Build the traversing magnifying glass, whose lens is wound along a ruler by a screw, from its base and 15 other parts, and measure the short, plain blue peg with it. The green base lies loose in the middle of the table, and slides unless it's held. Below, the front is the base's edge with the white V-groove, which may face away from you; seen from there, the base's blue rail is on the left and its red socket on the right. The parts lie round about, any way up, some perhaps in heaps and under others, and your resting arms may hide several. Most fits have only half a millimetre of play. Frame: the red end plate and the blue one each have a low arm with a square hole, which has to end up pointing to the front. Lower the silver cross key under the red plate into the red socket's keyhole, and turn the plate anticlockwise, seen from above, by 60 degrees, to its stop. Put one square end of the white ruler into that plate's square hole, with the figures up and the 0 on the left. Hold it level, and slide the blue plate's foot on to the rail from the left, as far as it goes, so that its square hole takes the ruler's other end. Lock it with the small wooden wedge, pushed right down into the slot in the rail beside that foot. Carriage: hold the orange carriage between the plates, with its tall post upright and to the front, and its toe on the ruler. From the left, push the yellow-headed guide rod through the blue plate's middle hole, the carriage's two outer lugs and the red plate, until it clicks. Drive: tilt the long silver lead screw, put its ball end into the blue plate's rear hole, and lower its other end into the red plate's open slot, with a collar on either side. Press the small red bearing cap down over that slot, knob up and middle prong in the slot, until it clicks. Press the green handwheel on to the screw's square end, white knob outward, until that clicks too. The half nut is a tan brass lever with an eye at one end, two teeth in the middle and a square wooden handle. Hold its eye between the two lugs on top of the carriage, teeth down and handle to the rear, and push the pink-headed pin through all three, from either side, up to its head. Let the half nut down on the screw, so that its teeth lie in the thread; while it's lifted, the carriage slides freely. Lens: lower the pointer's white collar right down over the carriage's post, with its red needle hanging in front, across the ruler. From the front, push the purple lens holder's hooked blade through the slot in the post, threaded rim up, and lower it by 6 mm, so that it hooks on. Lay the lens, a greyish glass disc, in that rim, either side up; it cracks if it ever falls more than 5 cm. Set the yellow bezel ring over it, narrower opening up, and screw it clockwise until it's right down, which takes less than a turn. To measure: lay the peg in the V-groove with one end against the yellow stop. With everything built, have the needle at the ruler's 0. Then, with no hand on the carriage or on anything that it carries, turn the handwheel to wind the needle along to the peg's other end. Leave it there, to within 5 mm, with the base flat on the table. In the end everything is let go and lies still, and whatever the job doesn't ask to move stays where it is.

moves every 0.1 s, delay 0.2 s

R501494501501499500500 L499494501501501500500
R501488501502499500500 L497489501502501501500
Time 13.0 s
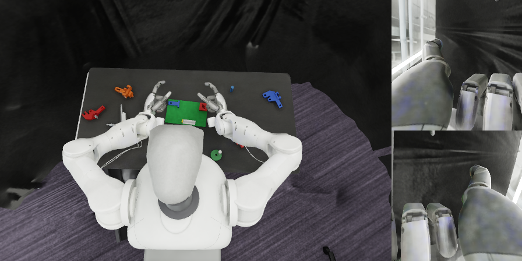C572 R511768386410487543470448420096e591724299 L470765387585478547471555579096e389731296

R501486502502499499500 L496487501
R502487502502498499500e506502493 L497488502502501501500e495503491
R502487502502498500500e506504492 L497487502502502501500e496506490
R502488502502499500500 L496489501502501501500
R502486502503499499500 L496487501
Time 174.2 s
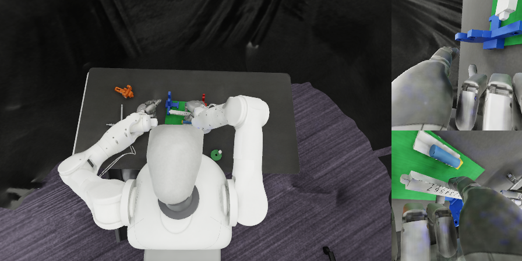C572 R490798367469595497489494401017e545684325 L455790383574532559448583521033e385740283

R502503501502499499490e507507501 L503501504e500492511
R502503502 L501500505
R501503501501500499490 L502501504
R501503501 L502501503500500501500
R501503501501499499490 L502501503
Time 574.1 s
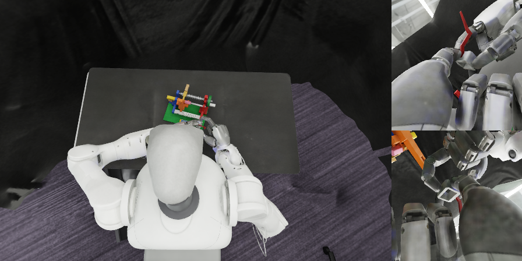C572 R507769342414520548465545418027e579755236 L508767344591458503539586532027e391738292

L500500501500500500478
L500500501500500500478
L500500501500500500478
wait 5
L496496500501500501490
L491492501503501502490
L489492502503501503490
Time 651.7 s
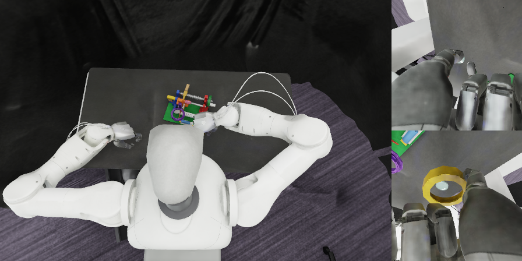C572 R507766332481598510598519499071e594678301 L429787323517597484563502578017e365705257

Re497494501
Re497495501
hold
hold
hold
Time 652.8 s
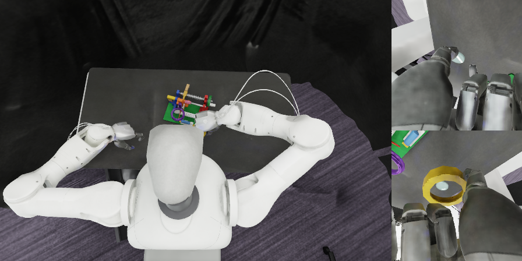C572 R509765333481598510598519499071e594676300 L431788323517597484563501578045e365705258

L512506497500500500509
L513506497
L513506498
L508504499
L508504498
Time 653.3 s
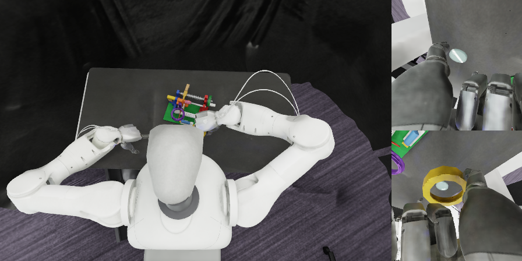C572 R509765333481598510598519499071e594676300 L437791322517597484562501578071e365707261

L511506497500500499500
L513506497
L513506498
L513506498
L513506497
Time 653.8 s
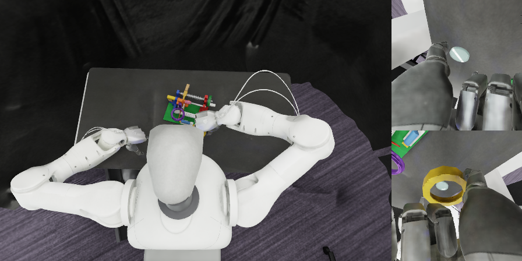C572 R509765333481598510598519499071e594676300 L443794320518597484563501578071e366708264

L512505497
L509504498
L508504499500501499500
L508504499
L508504498
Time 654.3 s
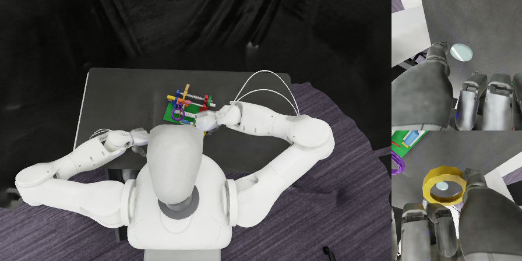C572 R509765333481598510598519499071e594676300 L449797319519597484563501578071e367711268

L507503498
L507503499
L506503499
L505503499
L505502499
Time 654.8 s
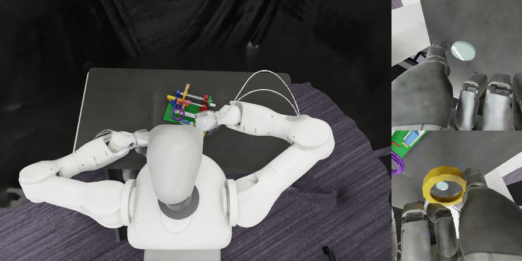C572 R509765333481598510598519499071e594676300 L452798318519597484563500578071e368712270

L505502499
L504502499
L503502500
L503501500
L503501499
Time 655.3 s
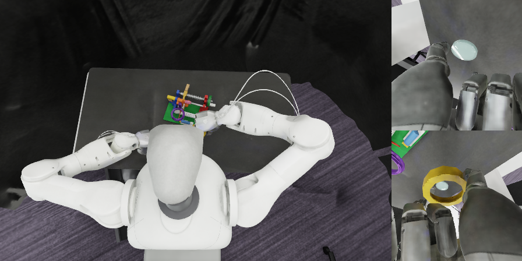C572 R509765333481598510598519499071e594676300 L455800318519597484563500578071e368713272

L504502499
L504502499
L503501500
L503501500499500499500
L503502499
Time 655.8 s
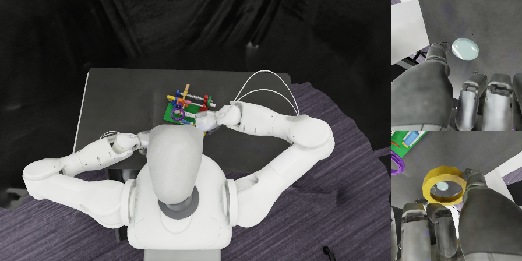C572 R509765333481598510598519499071e594676300 L456800317519597484563500578071e369714273

L503502499
L503501500
L503501500
hold
hold
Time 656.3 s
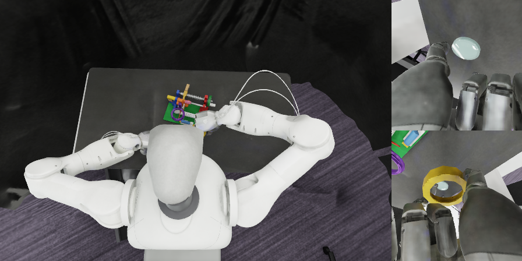C572 R509765333481598510598519499071e594676300 L458801317520597483563500577071e369715274

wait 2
L500503500
L500507499
L501507499499500499500
L501506499
L501506499
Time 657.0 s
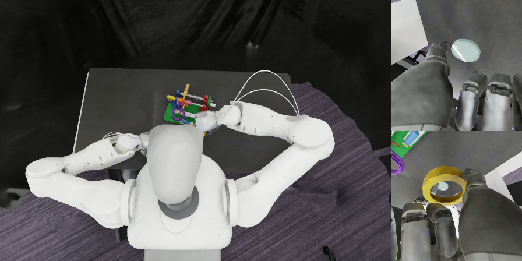C572 R509765333481598510598519499071e594676300 L458803317520596483563500578071e370716274

L500504499
L500503500
L500503500499499500500
L501504499
L501504499
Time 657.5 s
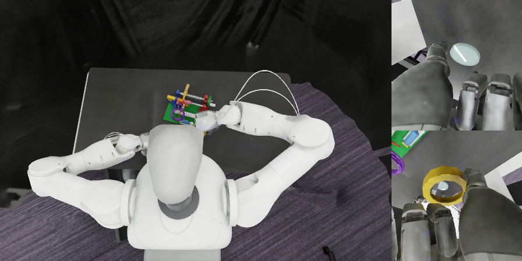C572 R509765333481598510598519499071e594676300 L458805316521596482563501578071e370717275

L501503500
L500503500500500499500
L500504499
L500504499
L501503500
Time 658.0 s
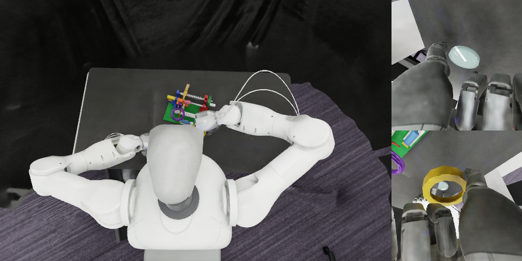C572 R509765333481598510598519499071e594676300 L458807316522596481562501578071e371717276

hold
L500502500
L500503499
L500502499
L500502500
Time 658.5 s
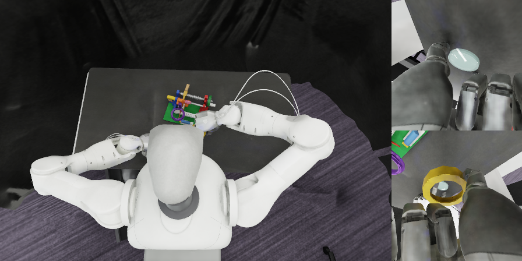C572 R509765333481598510598519499071e594676300 L458809316522596481562501578071e371718276

L500503500
L500503500
L500503500
L500503500
L500503500
L500503500
L500503500
L500503500
L500503500
L500503500
L500503500
L500503500
L500503500
L500503500
L500503500
L500501500
L500500500
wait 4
L500500499499500500473
L500500499499500500473
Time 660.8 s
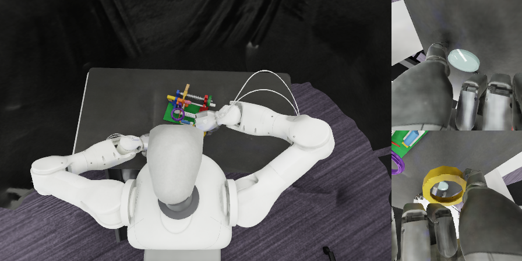C572 R509765333481598510598519499071e594676300 L459809316522596481562501578072e371718276

L499499501500500500489
L499499500500500500494
L499500500500500500494
L500500500500500500494
L500499500500500500504
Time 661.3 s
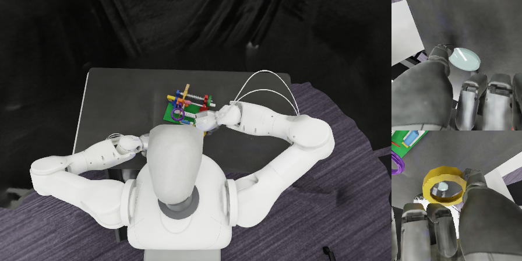C572 R509765333481598510598519499071e594676300 L458809316522596480562502578056e371718276

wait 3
L500494500
L500488500
L500486500
L500486500
L500491500
L500497500
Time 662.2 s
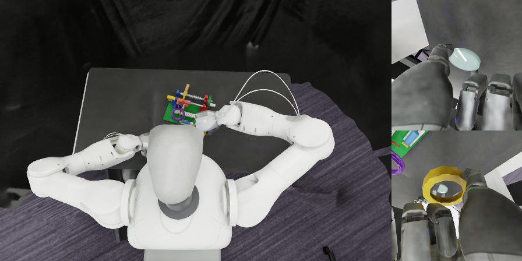C572 R509765333481598510598519499071e594676300 L458804315522596480562502578056e370716275

hold
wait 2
L502496504
L504492509
L505491510501501500500
L504492510
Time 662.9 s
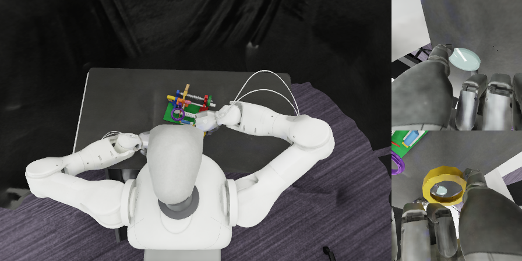C572 R509765333481598510598519499071e594676300 L459801317522596480562502578056e370715274

L504492510
L504491510500501500500
L505491510
L505492510
L504492510501501500500
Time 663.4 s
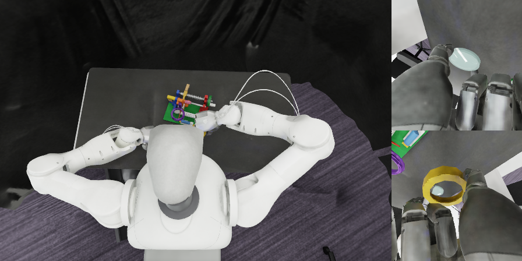C572 R509765333481598510598519499071e594676300 L461797322522596481563501577056e371715277

L504491510
L505491510
L505492510500501500500
L504492510
L504491511
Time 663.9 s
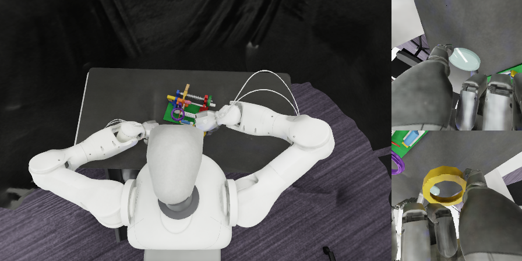C572 R509765333481598510598519499071e594676300 L464792327521596481564501577056e372715281

L505491511501501500500
L505492509
L504492509
L504492511500501501500
L505493512
